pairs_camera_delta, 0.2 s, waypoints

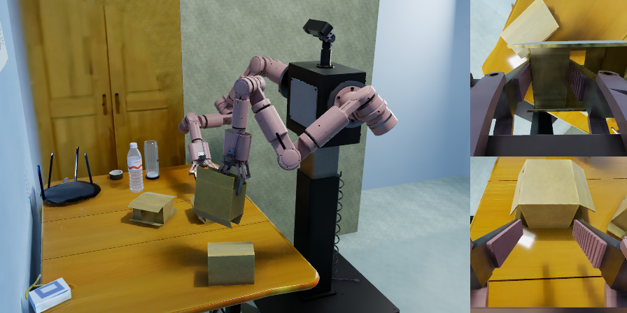R -122 115 2067, 22 87 -43, -95 10 -29, 62. L -9 103 1564, -10 94 32, -83 -25 49, 41. Camera 911, 0 -94 -34

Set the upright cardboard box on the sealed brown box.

R: position x=+4 y=+1 z=+0 rotation rx=-0.3 ry=-0.1 rz=-0.3 grip=+1 | L: position x=+17 y=+10 z=-32 rotation rx=+1.1 ry=-13.5 rz=-6.7 grip=-4
